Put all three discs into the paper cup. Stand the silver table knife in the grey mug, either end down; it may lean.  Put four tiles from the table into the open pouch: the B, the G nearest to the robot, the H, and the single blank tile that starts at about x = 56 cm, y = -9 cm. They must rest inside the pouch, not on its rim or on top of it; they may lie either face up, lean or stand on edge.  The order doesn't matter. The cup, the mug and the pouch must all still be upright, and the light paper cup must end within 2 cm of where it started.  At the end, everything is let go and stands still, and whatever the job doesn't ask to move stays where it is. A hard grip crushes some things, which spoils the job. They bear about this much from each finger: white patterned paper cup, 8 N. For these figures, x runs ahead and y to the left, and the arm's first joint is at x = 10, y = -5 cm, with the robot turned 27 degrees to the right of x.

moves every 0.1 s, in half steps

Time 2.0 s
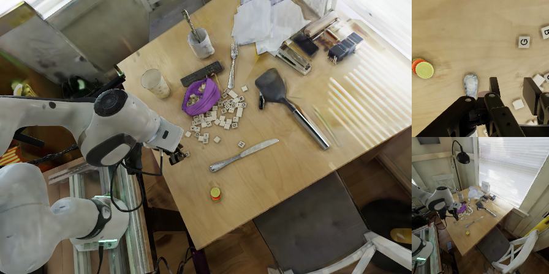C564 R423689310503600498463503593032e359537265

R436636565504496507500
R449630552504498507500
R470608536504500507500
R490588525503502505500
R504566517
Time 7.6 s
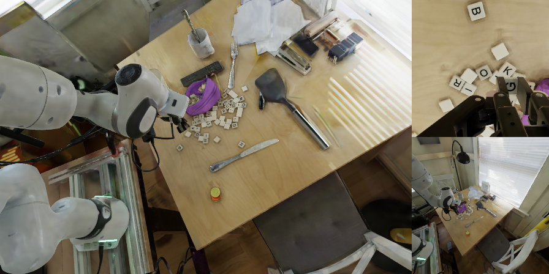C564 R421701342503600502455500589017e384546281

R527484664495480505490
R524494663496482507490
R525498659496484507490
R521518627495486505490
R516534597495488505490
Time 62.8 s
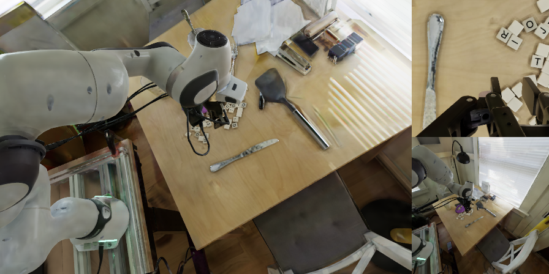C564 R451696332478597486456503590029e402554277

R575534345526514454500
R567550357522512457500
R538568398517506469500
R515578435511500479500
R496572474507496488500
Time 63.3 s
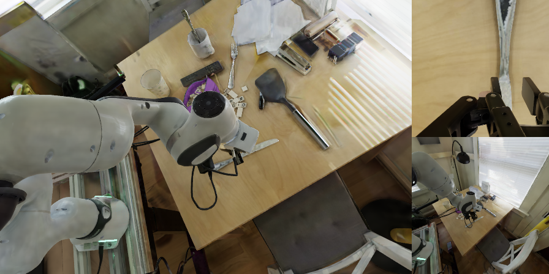C564 R465706310497600498466501594029e402553269

R489566497504494493500
R487552507503494495500
R488538509503494495500
R494526508503496495500
R497518505501496496500
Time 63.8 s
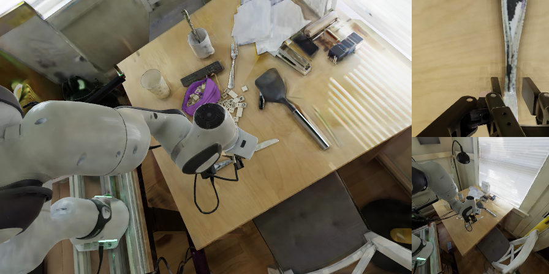C564 R464715309498600499465500594029e407557271

R497514505
R497512505501496496500
R495514505503496497500
R495514505503496497500
R495516505503496497500
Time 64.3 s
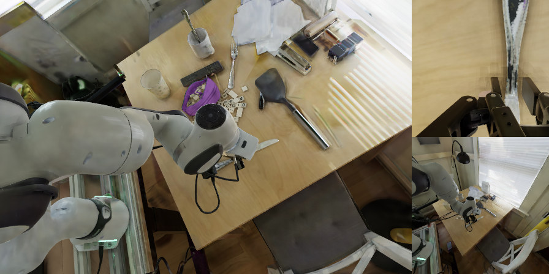C564 R464716309498600499465500594029e409558271

R495514503503494495500
R495512503503494495500
R495510503501494496500
R493510506
R493508506
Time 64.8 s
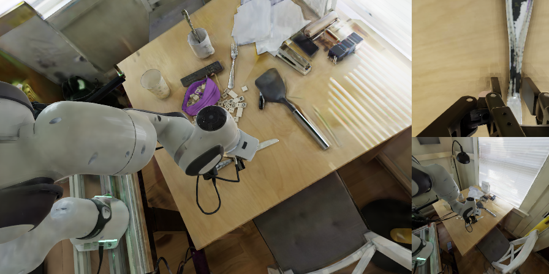C564 R464718309499600499465501594029e410559272

R494508508
R493506506
R495504505
R495504505
R495504505
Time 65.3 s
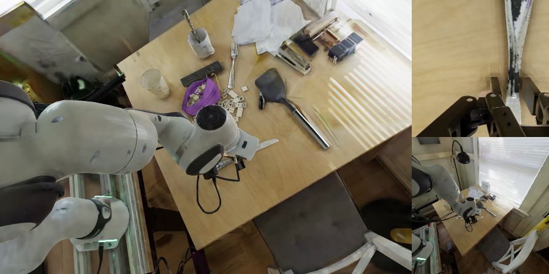C564 R464718309499600499464501593029e410560272

R493504504
R492502500
R491500498
R491500498
R491500498
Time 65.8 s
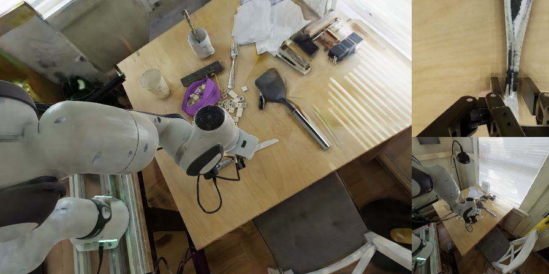C564 R464719310500600500463501593029e410560272

R491500498500502502470
R491498496500502502470
R491498496500502502474
R492498494500500502483
R492478494500500502485
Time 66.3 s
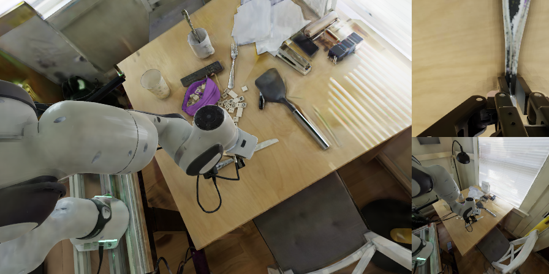C564 R464718311501600500463500593015e410559272

R492458494500500502485
R490412500504496501485
R490368509506490500490
R482342533516472498490
R470334555526456496490
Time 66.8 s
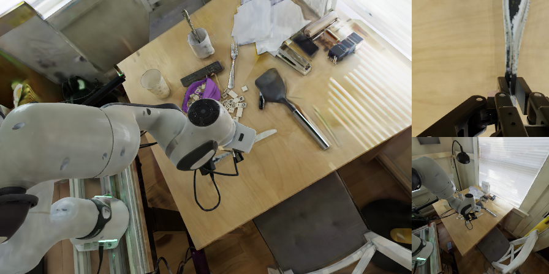C564 R464705316501600508458493591015e403553267

R458362570533442494490
R452394574537434491490
R453424576539432490490
R458438581541432490490
R466444587543432489490
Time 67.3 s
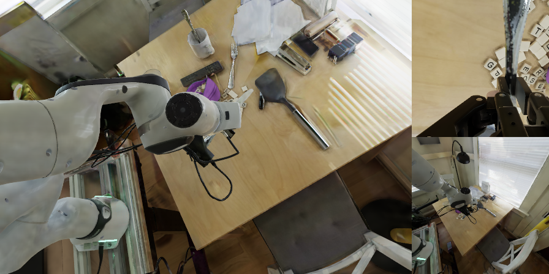C564 R456688332498595532427477564015e393546260

R470446596547432488490
R473448606549430490490
R472446612554430493490
R476442619556430494490
R480436625559432496490e587578419
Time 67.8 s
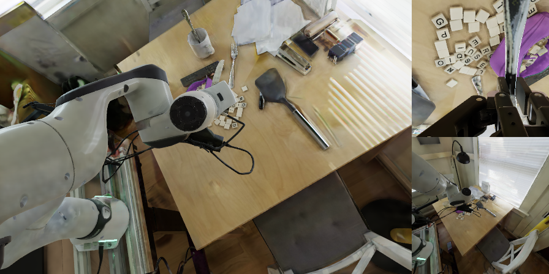C564 R448681348486585551407471522015e400551249

R482434626559430496490e591588428
R482432624559430496490
R484432624559430496490
R482434626559430496490
R482436626561430495490
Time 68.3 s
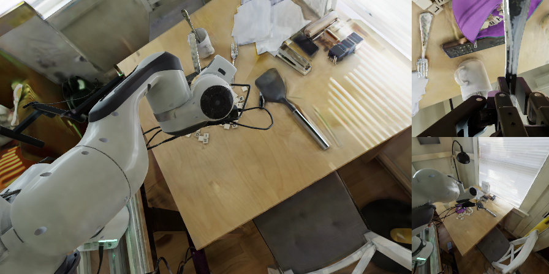C564 R441673368464568563407475474015e415566242

R482438624558430494490
R485442621558432494490
R486446619558432494490
R484448628556432494490
R482450634556432494490
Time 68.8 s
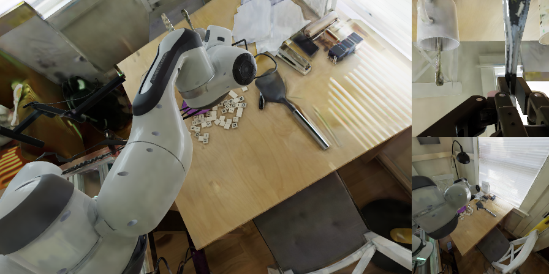C564 R434665388439551561426493433015e428585249

R474456653552438495490
R469460666547444497490
R466472669535460500490
R466480667527472500490
R477490638518484500490
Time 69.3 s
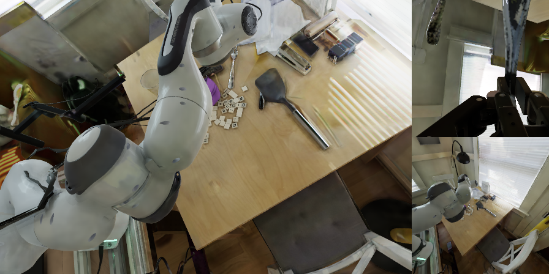C564 R422661418425541552447509416015e433602274

R488494608512490499490
R506510566508494500490
R518526539508496500490
R528560514506496500490
R531588500506496500490
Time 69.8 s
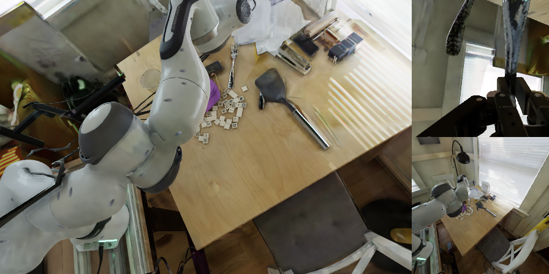C564 R419669430424541551449511415015e430609287

R530594495508496500490
R524588498509496502490
R521564501509496502490
R519542503508496500490e488526528
R519522503508496498490e488508528
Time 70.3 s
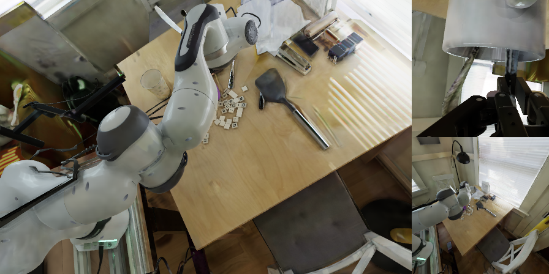C564 R421687428424540551448511415015e430619290

R517508504508494498490
R514494505508494500490
R513488503508494500490
R511484501507496502490
R511484501507496502490
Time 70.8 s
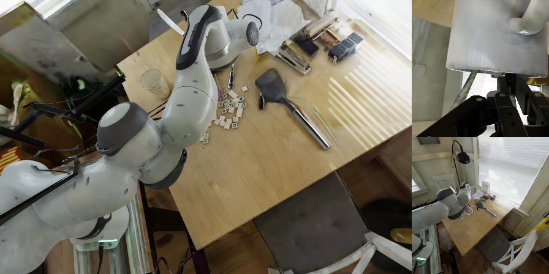C564 R422690429424541551449511415015e429620292

R510484500507496502490
R510484500507496502490
R510484500507496502490
R508484500507496502490
R508484500506496500490
R504486501
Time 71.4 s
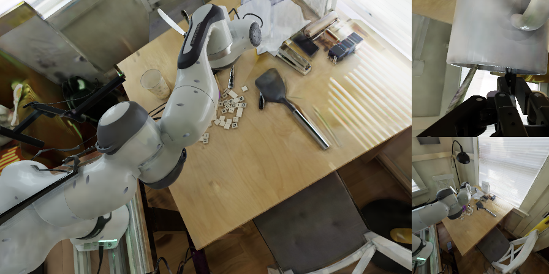C564 R423689429423539551450513414015e428620292

R505490503
R502494501
hold
hold
hold
hold
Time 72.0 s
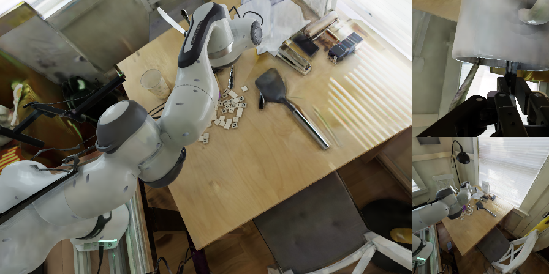C564 R423688429423538551450514414015e428620293

R500500498500500498515
R500500498500500498515
R500500498500500500515
R500502498500500500507
R497504497
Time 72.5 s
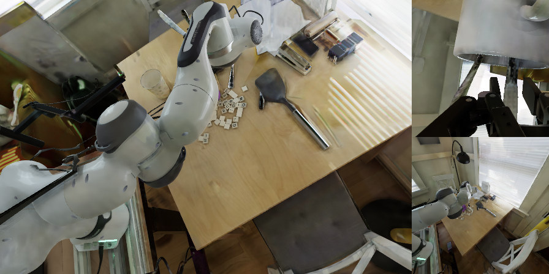C564 R423687429423538551450514414030e428619293

R497504497
R497502497
hold
hold
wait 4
R516488490
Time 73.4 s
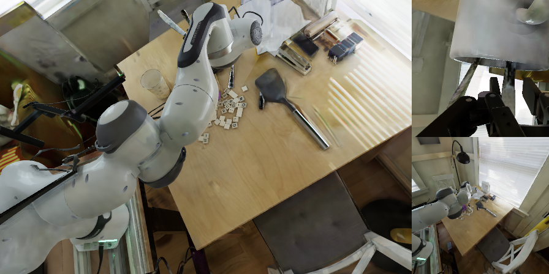C564 R423688429423538551451514414030e428619292

R531476482
R550456469
R563438455
R561434456
R552438462
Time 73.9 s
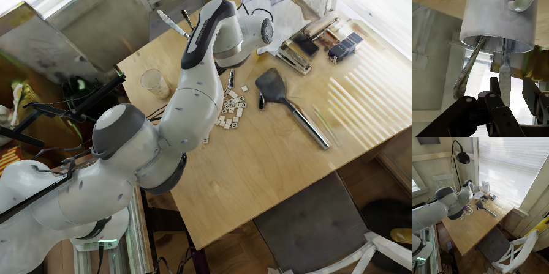C564 R433680422424539551450515415030e430615288

R535452475e501474489
R523464486e500482498
R513476493
R509486496
R508492498
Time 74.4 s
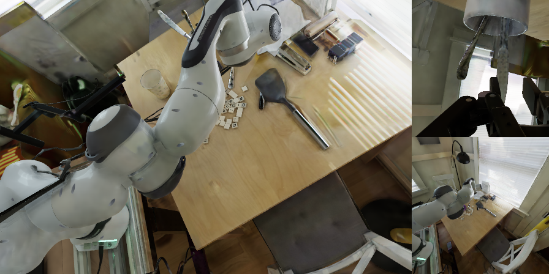C564 R437674420423538552450515415030e431612286

R506496499
R506498499
R506498499
R506498499
R506498500
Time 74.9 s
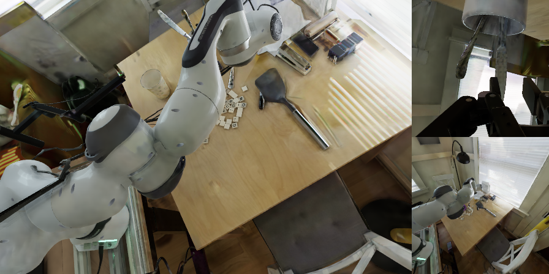C564 R437674419423538551450514414030e431611286

R505500503
R501502506
R498502507
R498502507
R499502504
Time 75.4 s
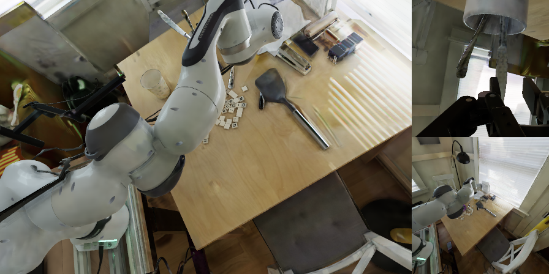C564 R437674419423539550451514414030e430612287

hold
hold
hold
hold
hold
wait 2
